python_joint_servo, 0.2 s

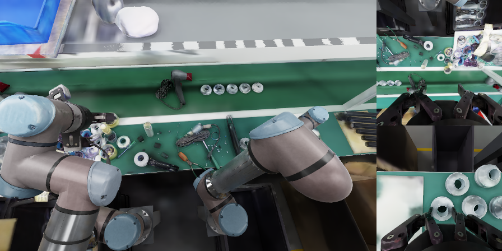R joints 28 -69 112 -132 -90 -62, 367 -623 38, 0 0 -100, 0 100 0, 55. L joints 72 -125 112 -101 -81 -15, 375 271 407, 44 3 -90, 0 100 3, 87. Camera 73 -3 968, 41 -8 -91, -9 -99 5
right.servo_j([0.482, -1.210, 1.958, -2.312, -1.576, -1.075])
right.gripper.move(0.055)
left.servo_j([1.250, -2.186, 1.963, -1.770, -1.407, -0.267])
left.gripper.move(0.087)

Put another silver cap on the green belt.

right.servo_j([0.484, -1.206, 1.962, -2.320, -1.576, -1.073])
right.gripper.move(0.014)
left.gripper.move(0.088)
